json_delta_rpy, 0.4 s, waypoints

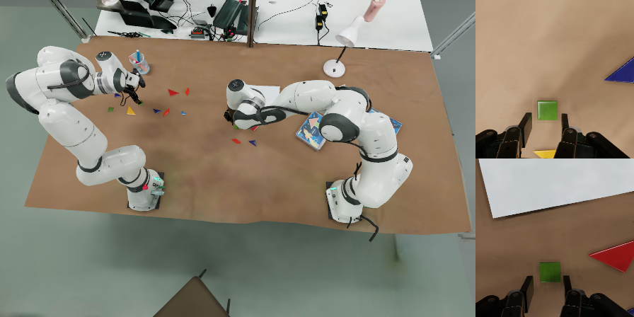R 362 61 40, -1 0 -100, -20 -98 0, 38. L 490 665 41, 0 0 -100, -80 -60 0, 39. Camera -209 18 1172, 31 2 -95, 6 -100 0

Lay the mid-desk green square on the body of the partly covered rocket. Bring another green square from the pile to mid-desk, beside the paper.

{"right": {"position": {"x": 2.7, "y": -2.4, "z": -28.3}, "rotation": {"roll": -0.1, "pitch": -0.1, "yaw": -0.1}, "grip": 0.44}, "left": {"position": {"x": 2.3, "y": -1.5, "z": -28.1}, "rotation": {"roll": 0.0, "pitch": 0.0, "yaw": 0.1}}}
